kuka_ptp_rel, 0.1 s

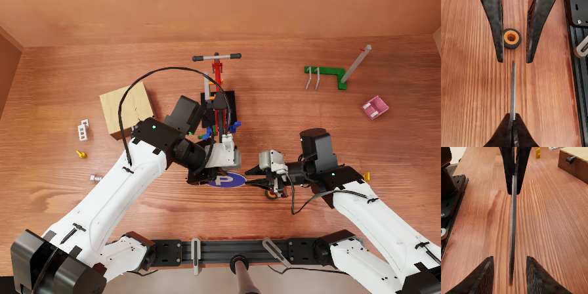R joints 16 71 29 -15 -64 -45, 187 -40 145, -1 93 -36, 99 -4 -14, 26. L joints -28 84 64 -60 39 59, 196 28 173, -17 -61 -78, -98 6 17, 3. Camera 60 23 786, 32 2 -95, -1 -100 -2

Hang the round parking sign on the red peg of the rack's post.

R: PTP_REL {A1 0.79, A2 0.41, A3 -0.62, A4 3.43, A5 0.03, A6 1.05}
R: GRIP(25.8)
L: GRIP(0.0)
